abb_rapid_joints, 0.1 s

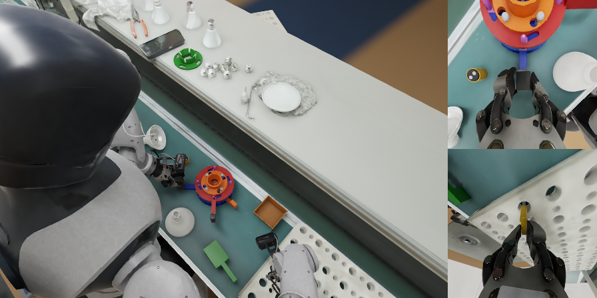R joints 10 -4 -37 -112 -34 -25 54, 264 -407 82, 0 0 -100, 89 -46 0, 10. L joints 166 73 -105 -122 -28 30 38, 269 104 72, 40 -46 -79, -75 -66 0, 26. Camera 64 -334 1065, 38 35 -85, 68 -74 0
T_ROB_R: MoveAbsJ [10.0,-3.9,-37.3,-111.7,-34.4,-24.6,53.5], vmax, fine, tool0;
T_ROB_R: g_MoveTo 10.1;
T_ROB_L: MoveAbsJ [166.5,73.4,-104.9,-121.7,-28.4,30.4,37.6], vmax, fine, tool0;
T_ROB_L: g_MoveTo 26.1;

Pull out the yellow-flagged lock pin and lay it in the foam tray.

T_ROB_R: MoveAbsJ [10.0,-4.0,-37.3,-111.6,-34.4,-24.6,53.5], vmax, fine, tool0;
T_ROB_R: g_MoveTo 0.0;
T_ROB_L: g_MoveTo 0.0;
